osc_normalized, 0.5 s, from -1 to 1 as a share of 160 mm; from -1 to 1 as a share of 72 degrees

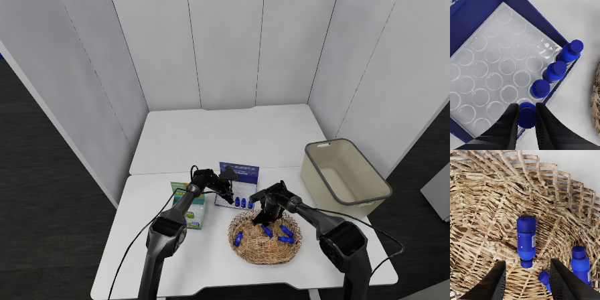R 338 -133 107, 1 1 -100, 43 -90 -1, 37. L 487 17 113, 20 -44 -87, -90 -43 1, 15. Camera -90 43 994, 70 -1 -72, -5 -100 -3

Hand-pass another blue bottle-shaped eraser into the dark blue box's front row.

[0.001, 0.007, -0.186, 0.000, 0.000, 0.000, 0.22, -0.019, 0.000, -0.138, 0.000, 0.000, 0.000, 1.00]
